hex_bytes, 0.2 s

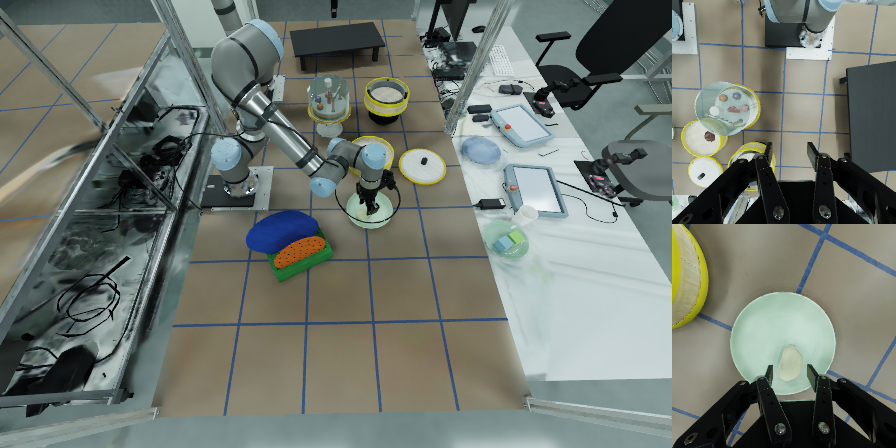R 114 929 601, 0 100 0, 44 0 -90, 58. L -15 560 1377, -1 100 0, -7 0 100, 57. Camera 998, -1 87 49, 100 1 0

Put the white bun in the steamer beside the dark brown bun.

8047FD80280080080057D80080080080080080059C
